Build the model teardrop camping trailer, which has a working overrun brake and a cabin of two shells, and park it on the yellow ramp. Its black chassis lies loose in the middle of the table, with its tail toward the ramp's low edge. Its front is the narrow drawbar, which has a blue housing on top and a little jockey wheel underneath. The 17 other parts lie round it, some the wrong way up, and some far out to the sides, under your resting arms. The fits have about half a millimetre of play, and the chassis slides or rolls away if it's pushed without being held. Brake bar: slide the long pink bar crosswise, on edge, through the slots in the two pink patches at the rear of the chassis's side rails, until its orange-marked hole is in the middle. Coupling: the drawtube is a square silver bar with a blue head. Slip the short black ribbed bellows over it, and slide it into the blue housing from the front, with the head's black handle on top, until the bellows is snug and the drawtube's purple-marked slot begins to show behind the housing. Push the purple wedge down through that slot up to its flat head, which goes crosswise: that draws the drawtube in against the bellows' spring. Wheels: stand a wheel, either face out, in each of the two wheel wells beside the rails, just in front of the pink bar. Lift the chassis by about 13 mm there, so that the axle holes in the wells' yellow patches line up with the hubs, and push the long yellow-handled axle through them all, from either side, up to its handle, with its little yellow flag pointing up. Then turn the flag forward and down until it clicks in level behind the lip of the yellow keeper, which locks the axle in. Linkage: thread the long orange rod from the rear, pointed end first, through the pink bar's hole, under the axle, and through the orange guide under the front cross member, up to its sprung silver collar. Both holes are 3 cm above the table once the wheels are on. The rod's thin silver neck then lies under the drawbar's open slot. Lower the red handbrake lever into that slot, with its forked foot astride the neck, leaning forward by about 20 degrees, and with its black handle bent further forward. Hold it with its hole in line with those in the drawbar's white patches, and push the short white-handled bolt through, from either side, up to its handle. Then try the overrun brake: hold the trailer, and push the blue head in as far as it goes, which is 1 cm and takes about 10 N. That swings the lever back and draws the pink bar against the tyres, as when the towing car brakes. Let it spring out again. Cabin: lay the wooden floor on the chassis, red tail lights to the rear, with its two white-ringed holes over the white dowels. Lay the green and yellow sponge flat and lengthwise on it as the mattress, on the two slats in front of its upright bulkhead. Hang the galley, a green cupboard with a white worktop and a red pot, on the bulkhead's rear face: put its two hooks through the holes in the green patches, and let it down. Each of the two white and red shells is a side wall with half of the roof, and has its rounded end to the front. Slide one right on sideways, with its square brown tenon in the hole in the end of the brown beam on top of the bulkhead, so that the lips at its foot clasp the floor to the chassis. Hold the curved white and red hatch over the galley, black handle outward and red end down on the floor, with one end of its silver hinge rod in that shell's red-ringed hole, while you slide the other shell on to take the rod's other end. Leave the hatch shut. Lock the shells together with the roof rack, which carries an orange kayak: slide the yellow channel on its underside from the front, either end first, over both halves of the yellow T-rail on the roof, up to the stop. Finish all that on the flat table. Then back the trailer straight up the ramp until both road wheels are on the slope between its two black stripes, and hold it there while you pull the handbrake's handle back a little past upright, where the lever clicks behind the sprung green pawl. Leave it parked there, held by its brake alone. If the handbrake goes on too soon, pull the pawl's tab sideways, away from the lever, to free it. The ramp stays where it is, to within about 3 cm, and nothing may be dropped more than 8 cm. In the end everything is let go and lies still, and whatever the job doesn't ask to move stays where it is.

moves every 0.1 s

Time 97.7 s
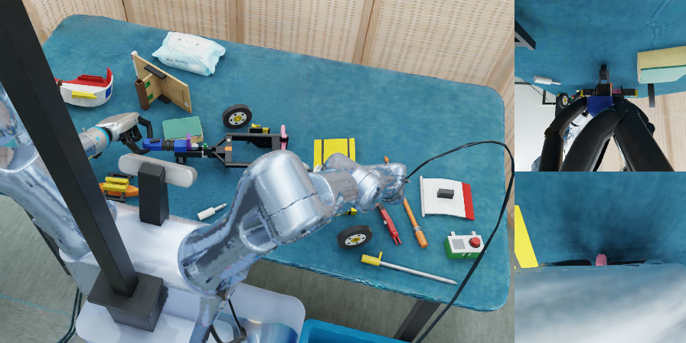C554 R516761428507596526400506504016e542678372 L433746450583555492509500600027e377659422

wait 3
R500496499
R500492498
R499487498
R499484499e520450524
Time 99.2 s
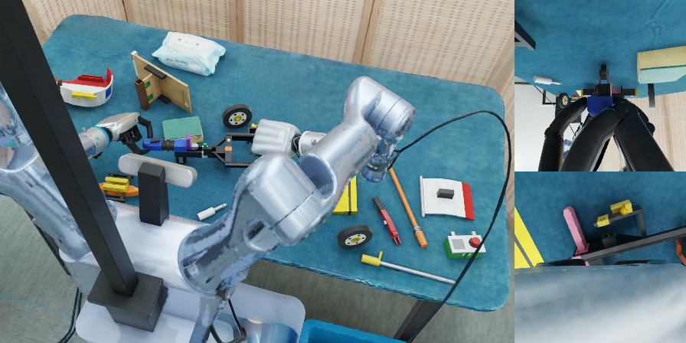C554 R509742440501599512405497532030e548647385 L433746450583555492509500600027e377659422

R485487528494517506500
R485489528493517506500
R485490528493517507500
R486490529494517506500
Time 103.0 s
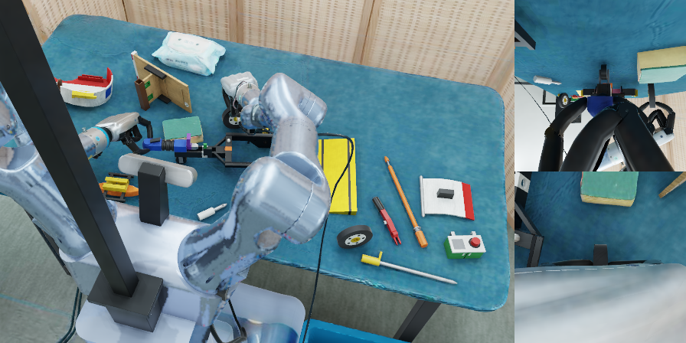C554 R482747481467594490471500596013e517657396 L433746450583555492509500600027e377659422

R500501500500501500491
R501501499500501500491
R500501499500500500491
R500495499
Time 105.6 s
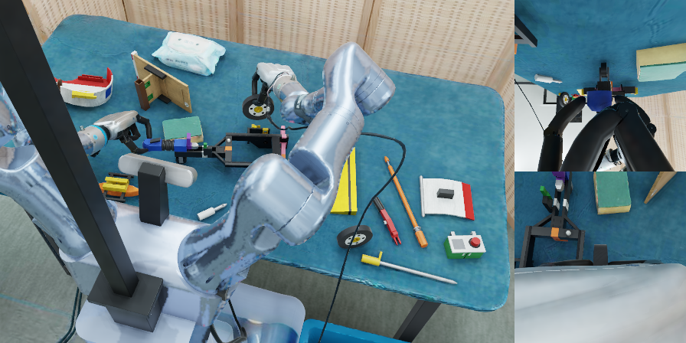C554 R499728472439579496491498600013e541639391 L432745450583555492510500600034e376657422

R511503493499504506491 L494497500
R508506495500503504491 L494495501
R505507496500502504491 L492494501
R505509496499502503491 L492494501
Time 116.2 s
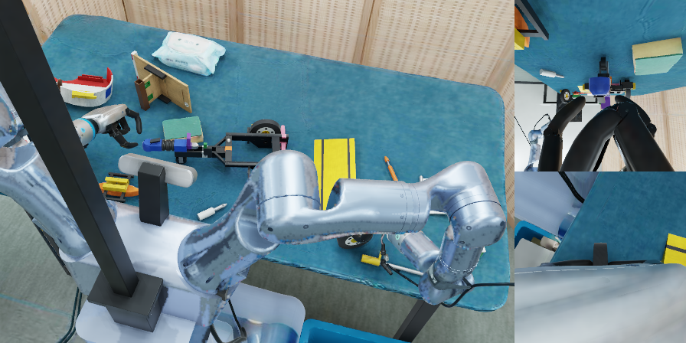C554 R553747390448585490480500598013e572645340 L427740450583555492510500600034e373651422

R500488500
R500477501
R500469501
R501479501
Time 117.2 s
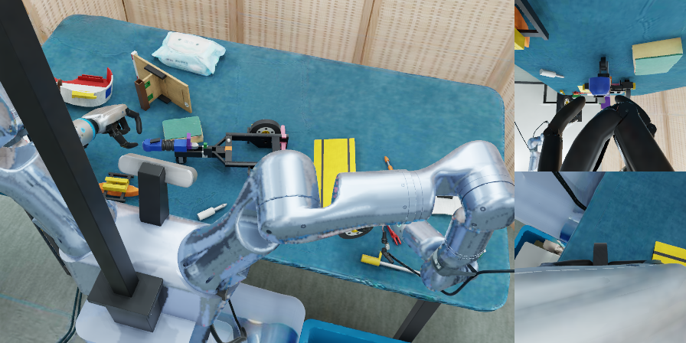C554 R550737393447584490481500598013e572636341 L427740450583555492510500600034e373651422

R472496527500503504491
R483498517500502503491
R483498517500502503491
R479499521500503503491
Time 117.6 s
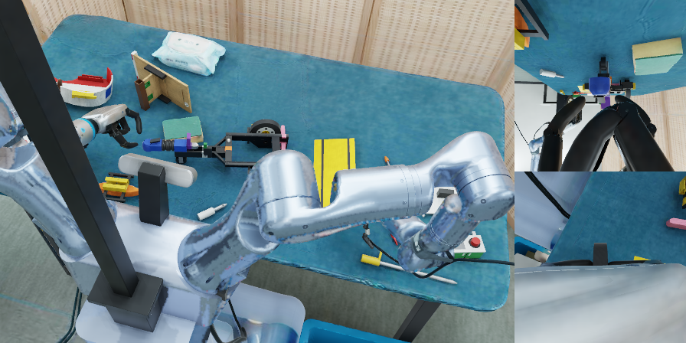C554 R542736401444582492484499599013e572636344 L427740450583555492510500600034e373651422

R471496527500502504491
R482498516500502503491
R483498517500502503491
R479499521500503503491
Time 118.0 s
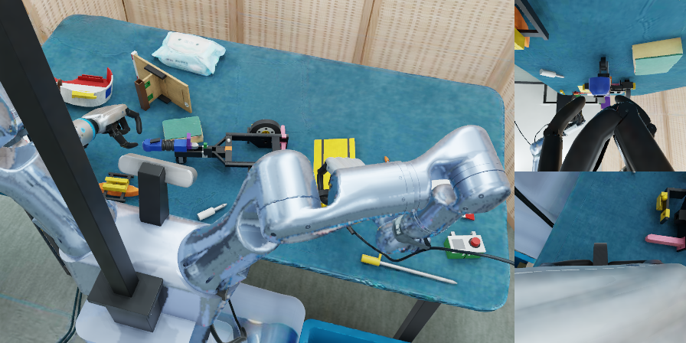C554 R534736408441580493487499599013e572638348 L427740450583555492510500600034e373651422

R471496527500502504491
R481498516500502503491
R482498517500502503491
R478499521500503504491
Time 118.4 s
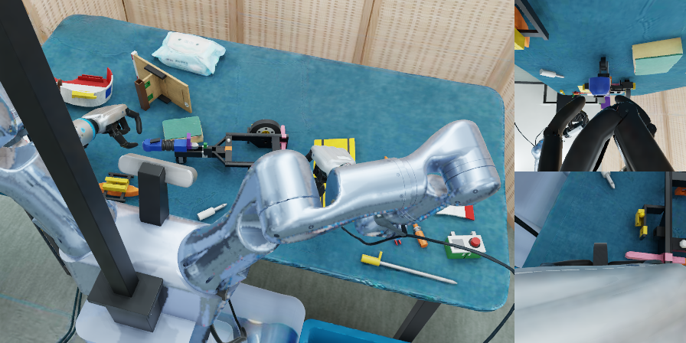C554 R526735416438578495490499599013e570640353 L427740450583555492510500600034e373651422

R474496524500502504491
R475497522500502504491
R475497524500502504491
R481498517500502503491
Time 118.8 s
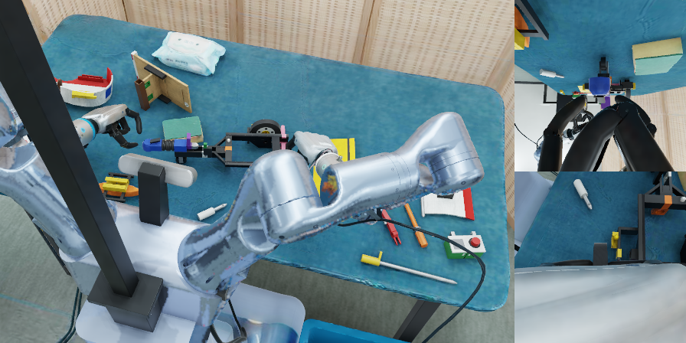C554 R516734425434575497493498600013e568644359 L427740450583555492510500600034e373651422

R483498514500502503491
R485499514500502503491
R484497515
R492499509
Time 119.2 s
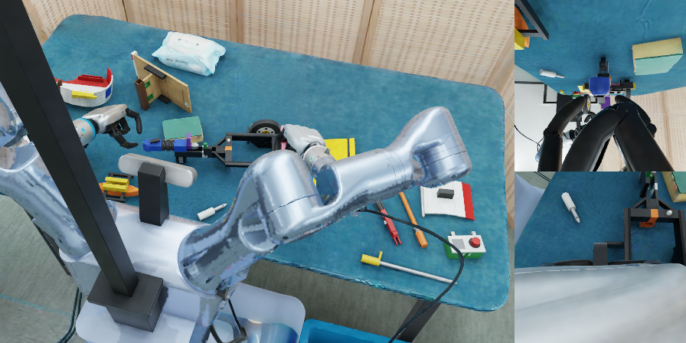C554 R511734430432573497494498600013e566646364 L427740450583555492510500600034e373651422

R494499507500501501491
R494499508
R493498509
R494499507500501501491
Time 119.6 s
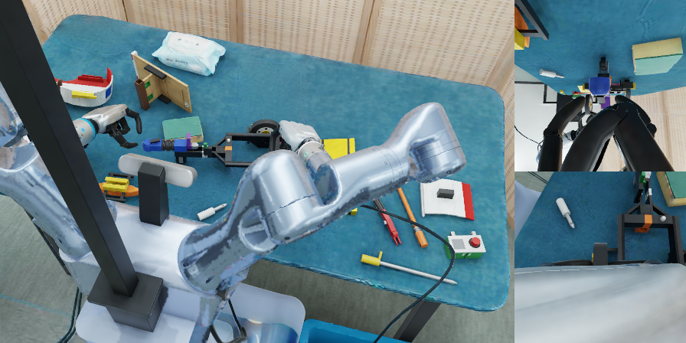C554 R508734432431573498495499600013e564646366 L427740450583555492510500600034e373651422

R495499506
R495499506
R495498507501501501491
R496499506
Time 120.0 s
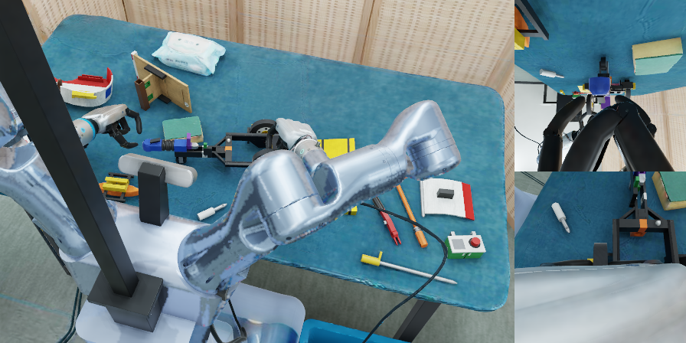C554 R506733434431572498496499600013e563647368 L427740450583555492510500600034e373651422

R498499504
hold
hold
hold
R500502501
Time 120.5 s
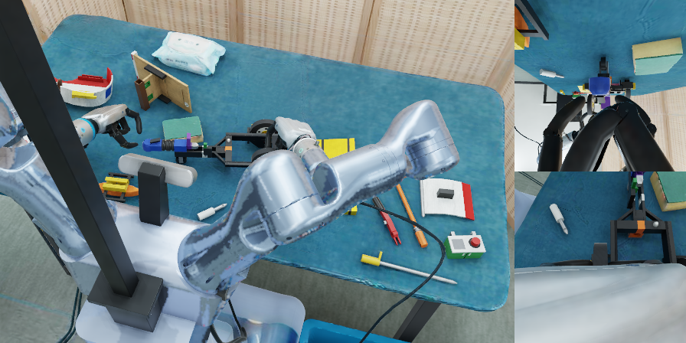C554 R506733435431572499496498600013e563647368 L427740450583555492510500600034e373651422

R500505501
R500507500500501499491
R501508499
R501508499499501498491
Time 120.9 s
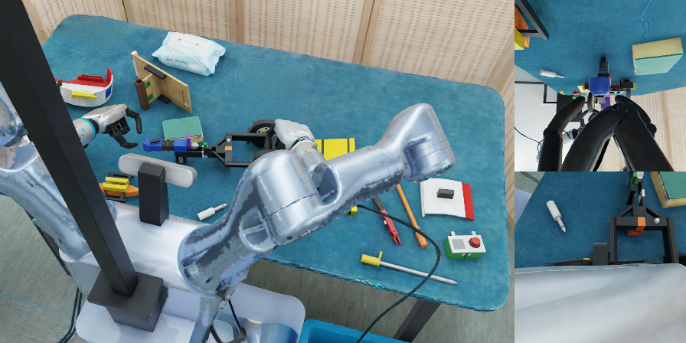C554 R506736435432573499497498600013e562650369 L427740450583555492510500600034e373651422

R501508500
R500505500
R500505500
R500506500
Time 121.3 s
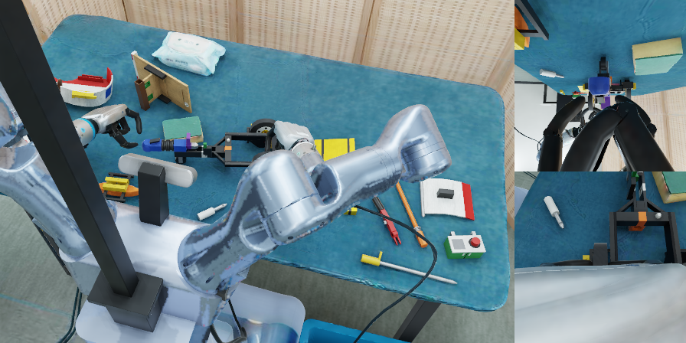C554 R506738436432574500498498600013e561651370 L427740450583555492510500600034e373651422

R500500500
R500500500500500500491
hold
hold
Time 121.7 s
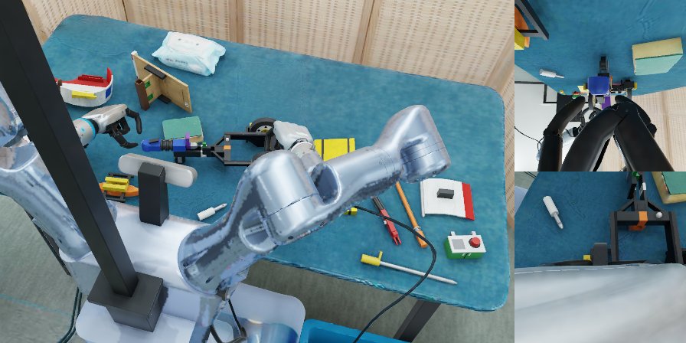C554 R505738436432574500497498600013e561651370 L427740450583555492510500600035e373651422

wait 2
R500498500
R500495500
R500496500
R500498501
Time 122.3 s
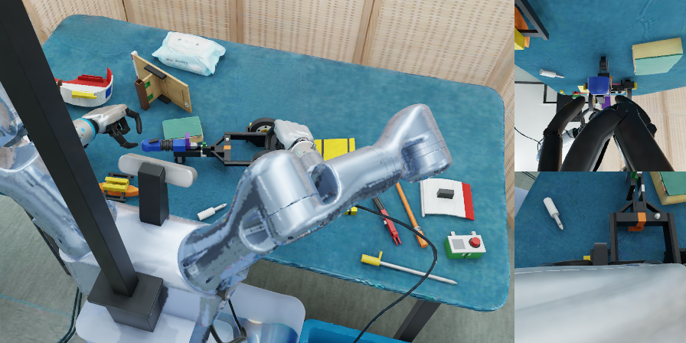C554 R506737436432573500498498600013e561650370 L427740450583555492510500600035e373651422

hold
hold
R500502500499499499491
R499505501499499498491
R500507501499499497491
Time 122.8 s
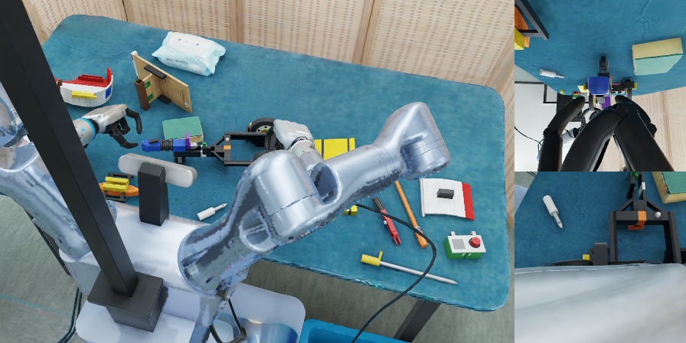C554 R505737436433575499497498600013e561650370 L427740450583555492510500600035e373651422

R499505500
R500500500500500500491
R500500500
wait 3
R500498500
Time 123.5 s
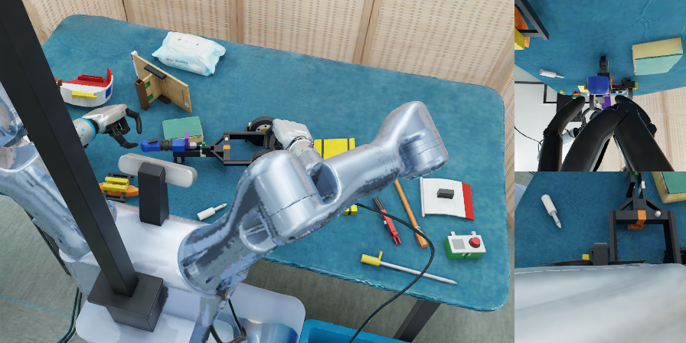C554 R505737437434575499497498600013e561650371 L427740450583555492510500600035e373651422

R500496500
R499496500
R499498500
hold
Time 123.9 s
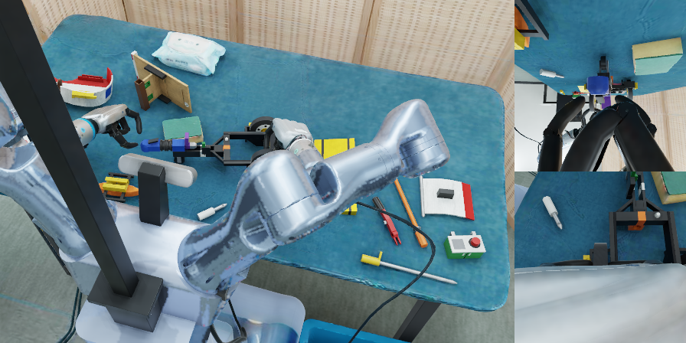C554 R505737436434575499497498600013e561650371 L427740450583555492510500600035e373651422

hold
R500502500500499498491
R499504499499499497491
R499506498498499497491
R499507498
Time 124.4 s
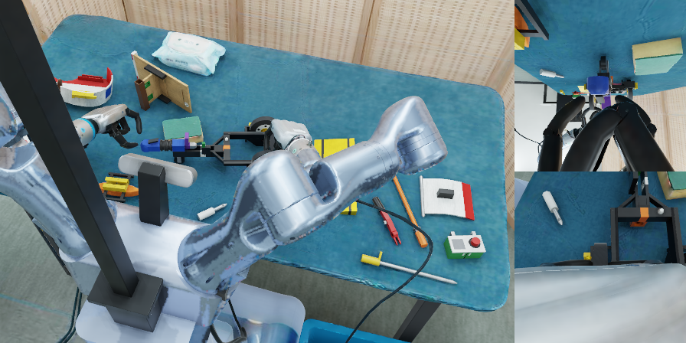C554 R505738436436577497496500600013e560650372 L427740450583555492510500600035e373651422

R499507499
R499508499
R500508499
R500508498
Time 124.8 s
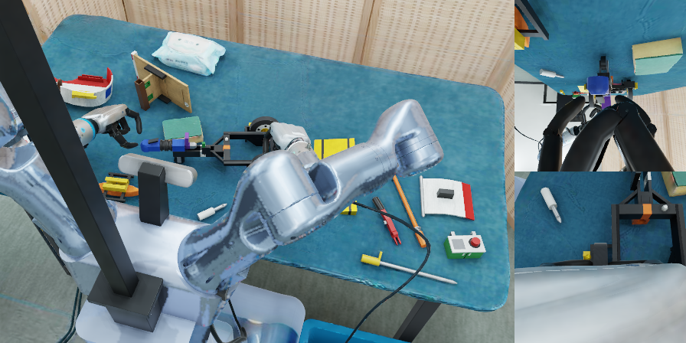C554 R505741436437577497495500600013e559652373 L427740450583555492510500600035e373651422

R500508499
R500506499
R500506499
R500507499
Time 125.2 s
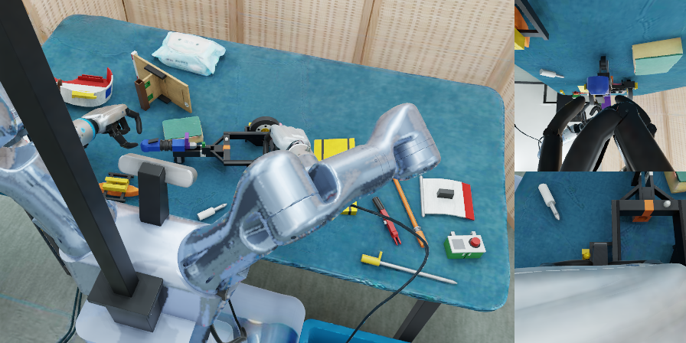C554 R505743436437577497495500600013e559653373 L427740450583555492510500600035e373651422

R500508498
R500508499
R500508499
R500508499
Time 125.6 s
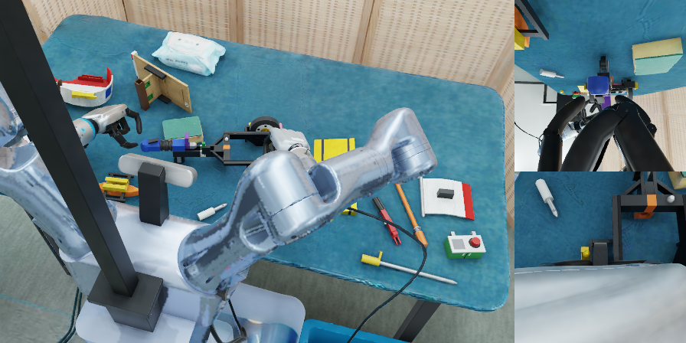C554 R505746437436577497495500600013e558656372 L427740450583555492510500600035e373651422

R500506498
R500503498
hold
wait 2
R500501500500500500519
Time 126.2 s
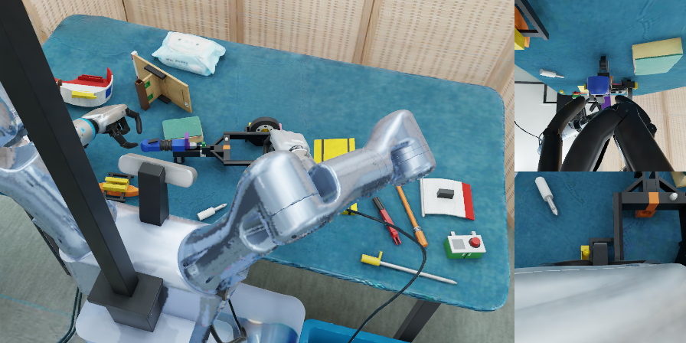C554 R505747436436577497495500600013e558657372 L427740450583555492510500600035e373651422

R500500500500500500519
R500500500500500500513
hold
R503494500
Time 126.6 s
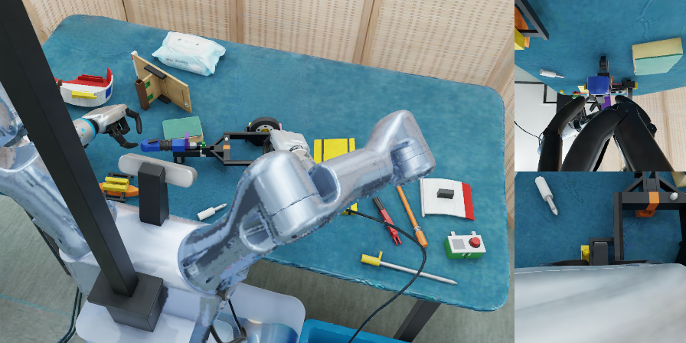C554 R505746436436577497495500600021e558656372 L427740450583555492510500600035e373651422

R507490501
R512482502
R514475502
R519480491499501494500
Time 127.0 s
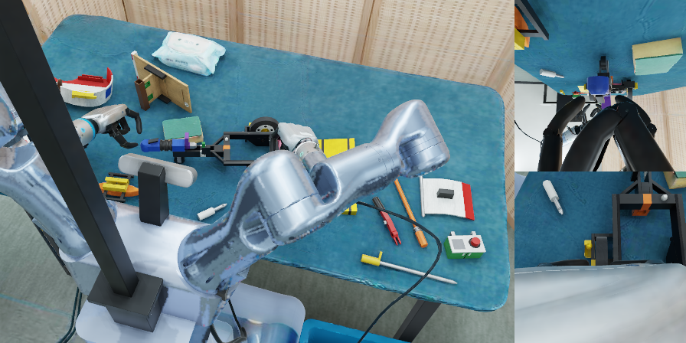C554 R510740436438578497495500600021e561649371 L427740450583555492510500600035e373651422

R522488480498503488500
R517494480497503490500
R518497481497503491513
R523500477498504489513
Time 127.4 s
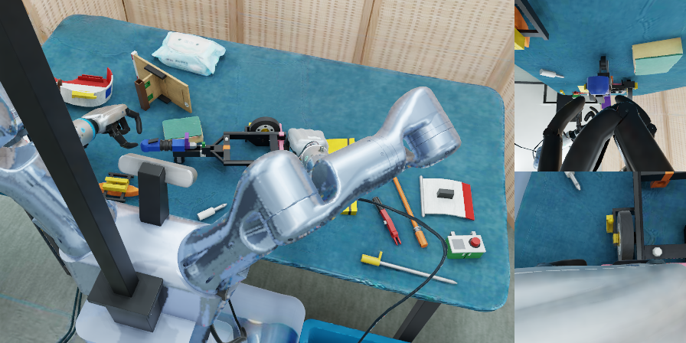C554 R518738427451587496499504600028e562643371 L427740450583555492510500600035e373651422

R523502476497504489508
R523503476497504488500
R524504476497504487500
R522505475497504489500
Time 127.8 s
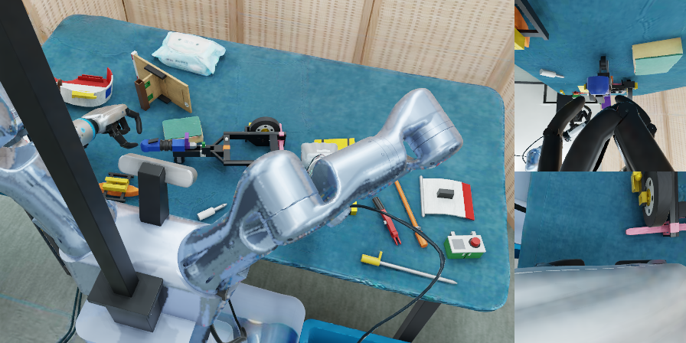C554 R528739417467594494506508600031e563643370 L427740450583555492510500600035e373651422

R523506474497504489500
R524506474497504488500
R523506474497504488500
R523507474497504488500
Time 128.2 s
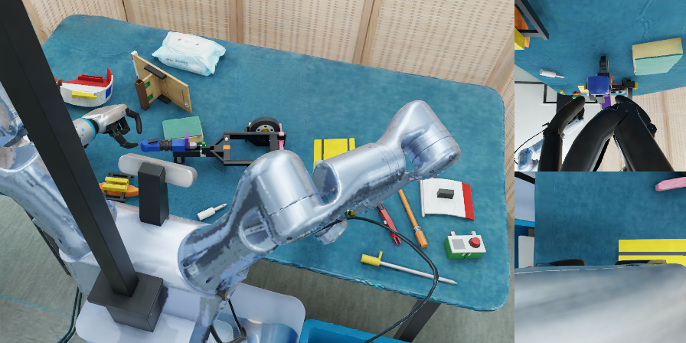C554 R538742407484598492512510599031e563648369 L427740450583555492510500600035e373651422

R523508473497504488500
R523508473497504488500
R513505484498502493500
R514505484499502493500e501514490
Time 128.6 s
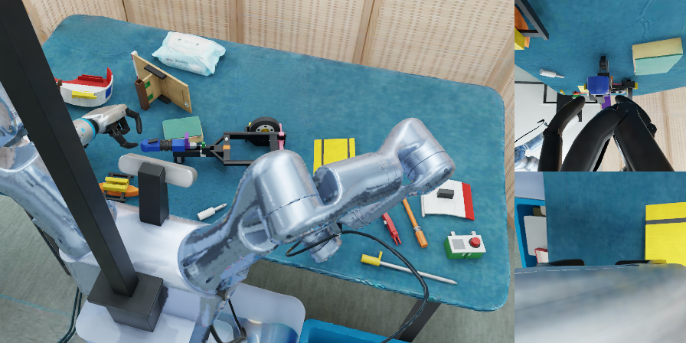C554 R546744398497599489517512598031e562655366 L427740450583555492510500600035e373651422

R520507479498503490500e500520487
R521510474497504489500
R514506484499502493500
R510507487499502494500
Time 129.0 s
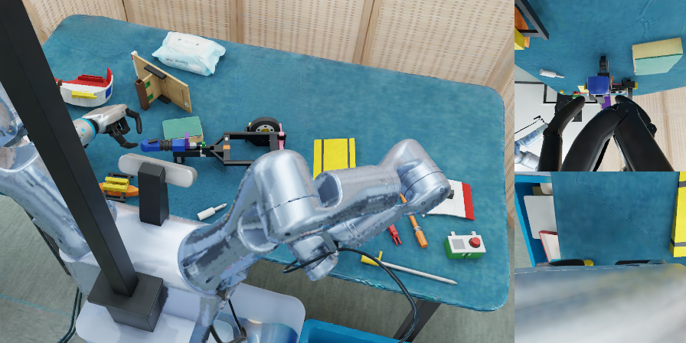C554 R553748390509599486522512597031e562661362 L427740450583555492510500600035e373651422

R510507489499502494500
R509508489499502495500
R509506491499501496500
R507505493499501497500
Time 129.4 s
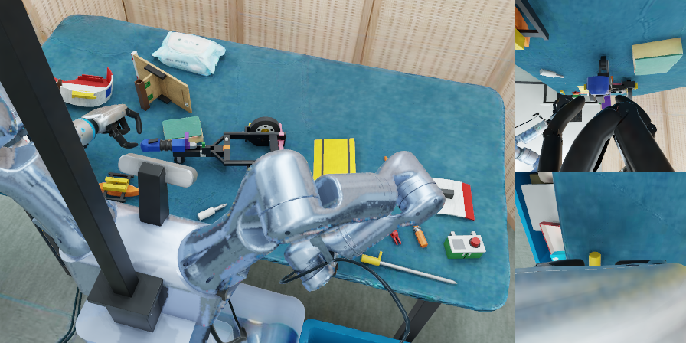C554 R556750386515598484525512596031e561665360 L427740450583555492510500600035e373651422

R505503494499501497500
R505503495500501497500
R505503495500500497500
R504503496
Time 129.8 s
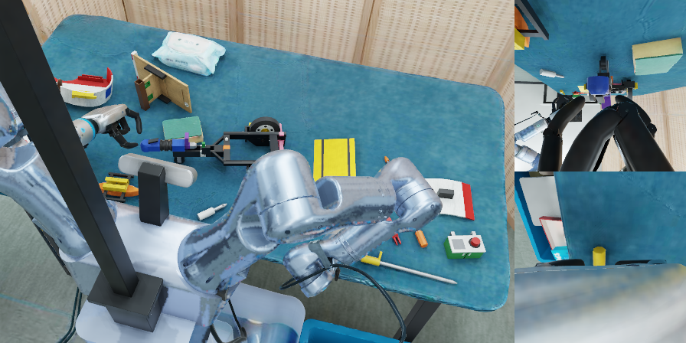C554 R558752384518597483526512596031e560667359 L427740450583555492510500600035e373651422

R504503496500501498500
R503502498
hold
hold
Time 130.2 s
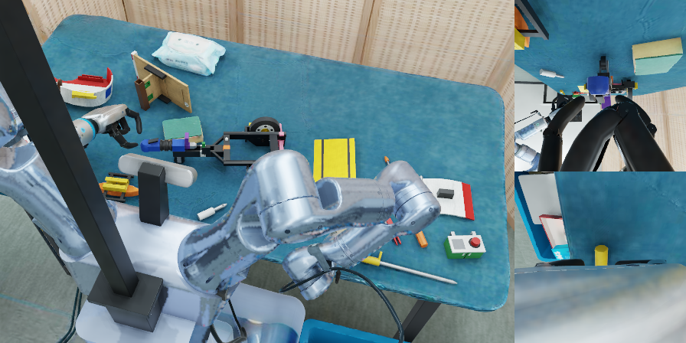C554 R559752383519597483527511596031e559669358 L427740450583555492510500600035e373651422

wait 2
R502509498
R504518496
R502519496
R501514498
